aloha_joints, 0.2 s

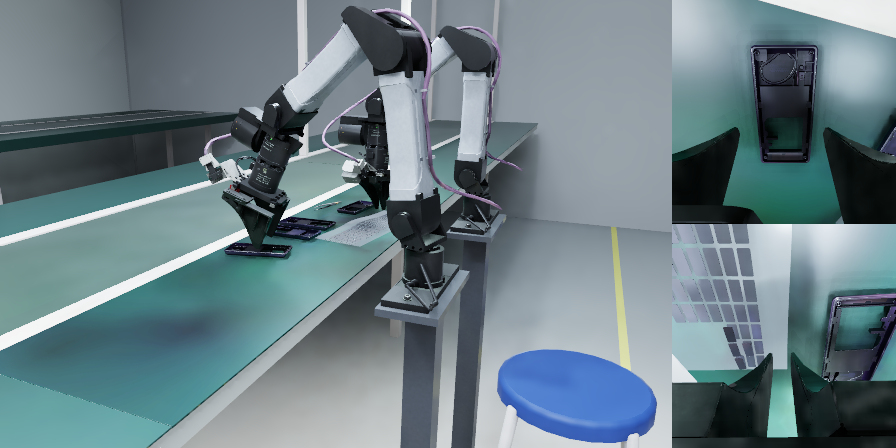R joints 0 89 49 -48 -10 -80, 243 -235 25, 3 17 -99, 99 -17 0, 17. L joints -12 98 60 -30 -10 -23, 342 170 39, 39 9 -92, 22 -98 0, 79. Camera -227 1099 348, 39 -88 -26, -91 -40 0
[-0.215, 1.713, 1.047, -0.528, -0.171, -0.408, 0.91, 0.004, 1.552, 0.857, -0.845, -0.168, -1.393, 0.19]

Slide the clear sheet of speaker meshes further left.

[-0.215, 1.713, 1.047, -0.528, -0.171, -0.408, 0.92, 0.008, 1.580, 0.838, -0.807, -0.167, -1.389, 0.18]
